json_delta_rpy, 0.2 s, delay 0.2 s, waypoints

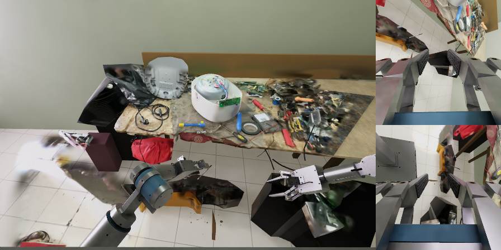R 420 -359 91, 27 41 -87, 96 -5 27, 47. L 479 -63 149, 50 -51 -70, 12 -76 64, 44. Base. Camera 51 0 808, 73 0 -68, 0 -100 0

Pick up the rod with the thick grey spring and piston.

{"right": {"position": {"x": 0.1, "y": 0.2, "z": -0.6}, "rotation": {"roll": 0.2, "pitch": -0.2, "yaw": -0.7}, "grip": 0.50}, "left": {"position": {"x": 0.0, "y": 0.0, "z": -0.1}, "rotation": {"roll": 0.3, "pitch": -0.1, "yaw": 0.2}}, "base": {"forward": 9.2, "left": 3.9, "turn_left": 0.1}}
